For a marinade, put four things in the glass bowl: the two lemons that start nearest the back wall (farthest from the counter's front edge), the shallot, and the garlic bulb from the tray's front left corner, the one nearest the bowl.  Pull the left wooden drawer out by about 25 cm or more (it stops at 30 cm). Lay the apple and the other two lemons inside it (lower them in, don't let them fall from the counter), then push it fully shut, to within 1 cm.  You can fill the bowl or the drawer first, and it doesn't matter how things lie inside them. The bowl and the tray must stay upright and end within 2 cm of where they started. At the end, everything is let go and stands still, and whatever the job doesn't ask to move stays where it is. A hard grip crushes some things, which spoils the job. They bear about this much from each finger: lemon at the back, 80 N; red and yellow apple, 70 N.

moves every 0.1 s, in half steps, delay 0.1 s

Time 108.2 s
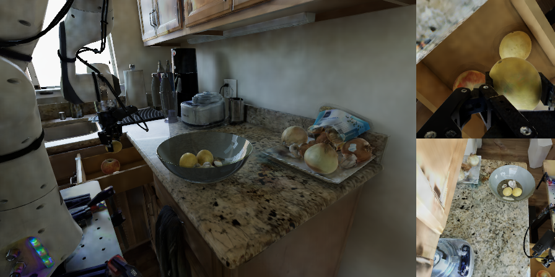C521 R388596452500600500487500401053e425447381

R411648457505508503490
R431644469504506503490
R455622491504504503490
R469602504505504503490
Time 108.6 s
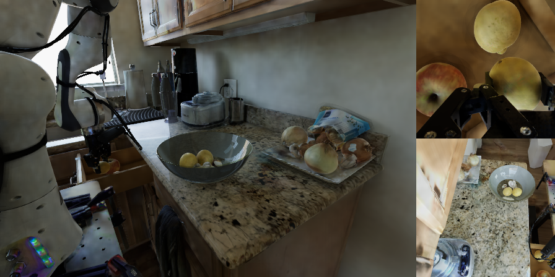C521 R378615444500600500485500401053e419457393

R477580512505504503490
R481564512505502503490
R481542510505502503490
R484526509505502503490
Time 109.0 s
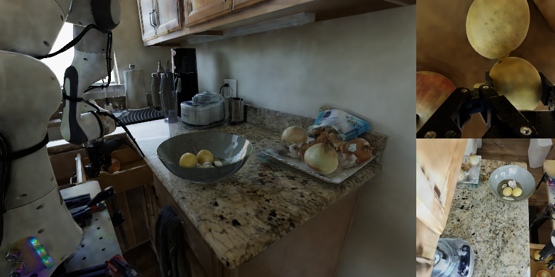C521 R377624445500600500484500401053e416464399

R487516505
R487512503
R487510501
R486510499
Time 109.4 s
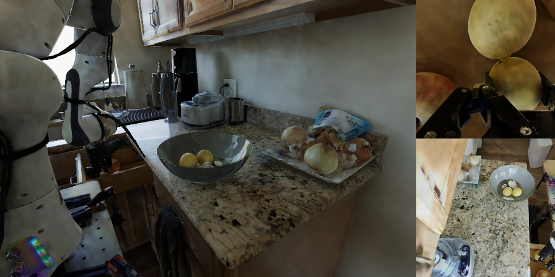C521 R376626446500600501483501401053e416466400

R488510500502500502519
R490508500502500502519
R494504501500500502519
R498502502500500502512
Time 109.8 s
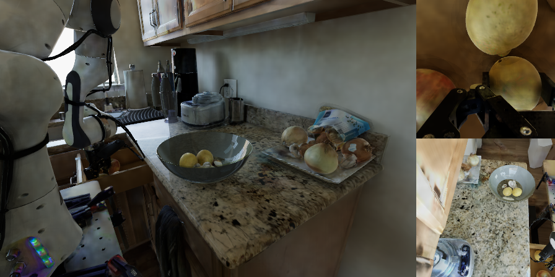C521 R375627446499600502483502401068e415467401

hold
hold
hold
hold
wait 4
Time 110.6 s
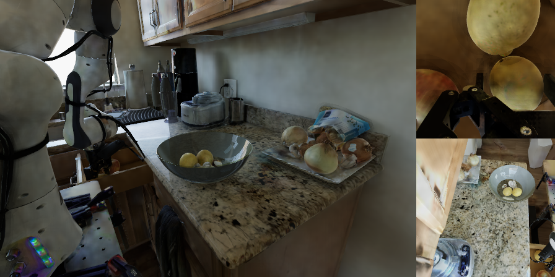C521 R375627446499600502483502402072e415467401

R498498498
R496498497
hold
hold
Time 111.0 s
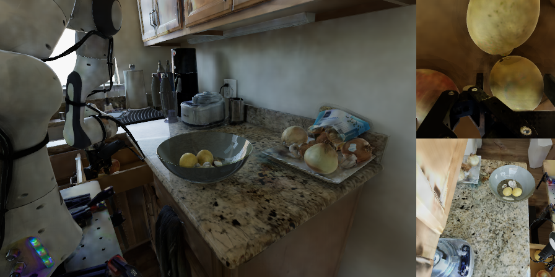C521 R375627446498600502483502402072e415467401

hold
hold
hold
hold
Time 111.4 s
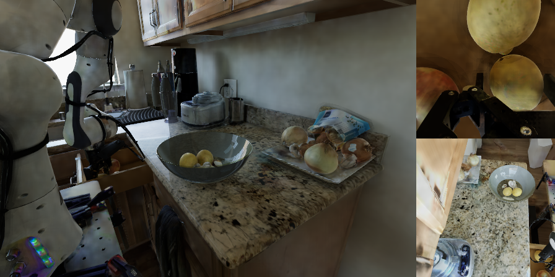C521 R375627446498600502483502401072e415467401

hold
hold
hold
hold
R502470498500502498500
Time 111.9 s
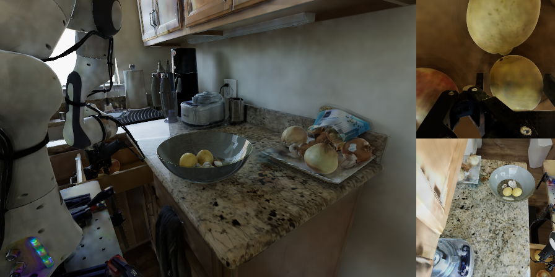C521 R375627446498600502483502401072e416467401

R502442500
R504392509508512493500
R513348515513520484500
R508334518521534476500
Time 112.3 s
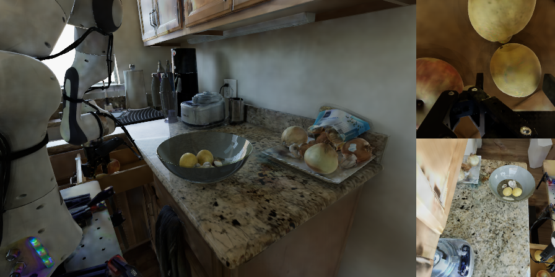C521 R372619448496600504479503402072e415461396

R499336514527546467500
R462358498528554463500
R428380485529558461500
R393414465530558463460
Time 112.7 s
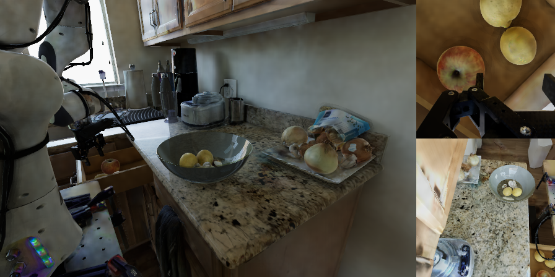C521 R367599449512598513460517410072e406448385

R373442453529558467460
R375486452530554472460
R383522455534552476460
R405568464537548479460
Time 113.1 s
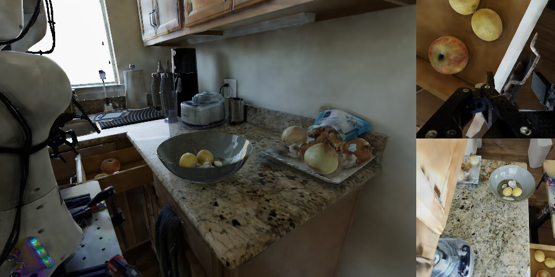C521 R349594439528594518444532423046e392445380

R422608474539546481460
R451638492538542483468
R472652508538536483477
R496636530531528486486
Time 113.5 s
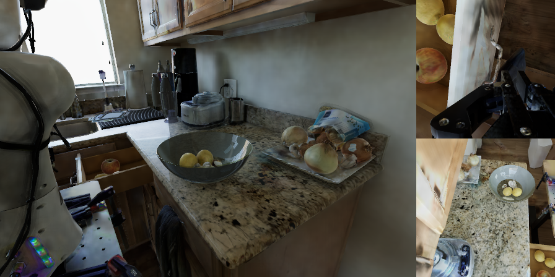C521 R338610429542587525433548444006e377457385

R511612545527520489495
R510566551522512494500
R504530550519506496500
R497504544517504497500
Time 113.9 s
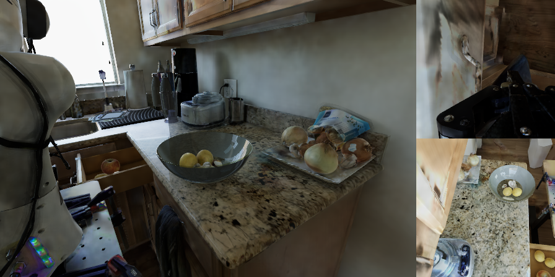C521 R340625430547584525431553451000e370468391

R491492535515502497500
R493490531515502497500
R495492525515502497500
R496496522513500499500
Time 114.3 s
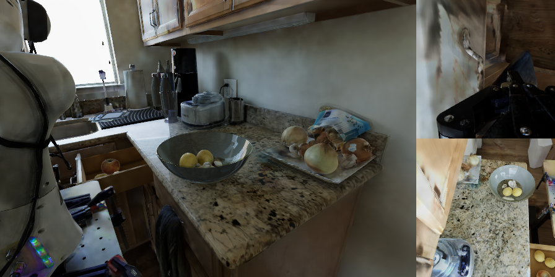C521 R339624433548583528431555454000e369470391

R499498514509500498500
R501502506
R502502502
hold
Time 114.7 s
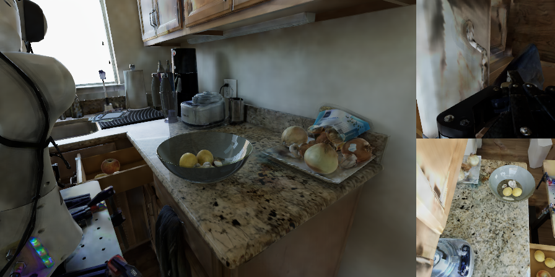C521 R339623434548582531431558456000e368470391

hold
R511502506
R520500512
R534500521
